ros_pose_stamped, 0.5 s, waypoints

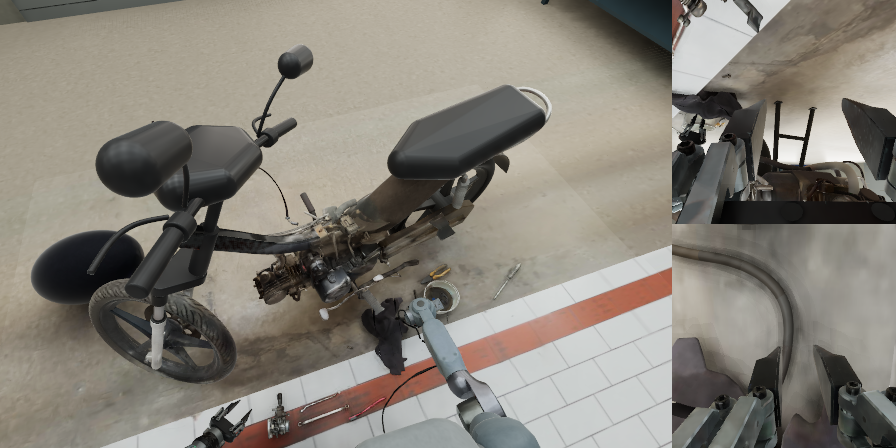R 472 -368 49, 20 -15 -97, -98 -12 -18, 22. L 294 337 240, 51 -55 -67, 73 68 -1, 49. Camera 112 74 1493, 53 -14 -83, -26 -96 0
right_pose: {position: {x: 0.4721, y: -0.3680, z: 0.0486}, orientation: {x: -0.739, y: 0.662, z: -0.124, w: 0.013}}
right_gripper: {position: 0.0224}
left_pose: {position: {x: 0.2943, y: 0.3373, z: 0.2401}, orientation: {x: 0.362, y: 0.838, z: -0.165, w: 0.374}}
left_gripper: {position: 0.0489}

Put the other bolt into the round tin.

right_pose: {position: {x: 0.4449, y: -0.3435, z: 0.1105}, orientation: {x: -0.725, y: 0.677, z: -0.125, w: 0.020}}
right_gripper: {position: 0.0232}
left_gripper: {position: 0.0495}
